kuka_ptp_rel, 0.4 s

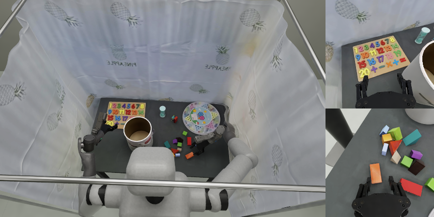R joints 64 43 -108 -49 40 -39 68, 366 -225 51, -29 65 -70, 91 41 1, 45. L joints 7 24 -18 -116 -8 57 -32, 471 329 211, 79 -20 -58, -25 -97 -1, 72. Camera -121 -33 1366, 53 2 -85, 4 -100 0

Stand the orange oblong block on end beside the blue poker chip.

R: PTP_REL {A1 2.55, A2 -2.28, A3 -6.65, A4 1.42, A5 1.68, A6 -4.36, A7 -0.20}
R: GRIP(44.5)
